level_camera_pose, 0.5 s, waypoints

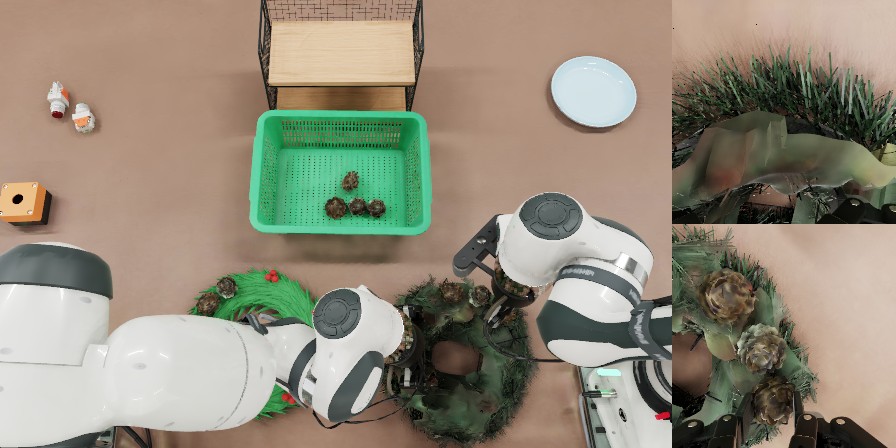R 282 953 200, 11 99 -11, 71 0 70, 37. L 148 1014 131, 44 90 -1, 3 0 100, 89. Camera 1051, -2 93 36, 100 2 0
R571738300511599489571500570037 L537753283544590499503500600089

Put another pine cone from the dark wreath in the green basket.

R571738300511599490571499571000 L534757283541591499503500600089
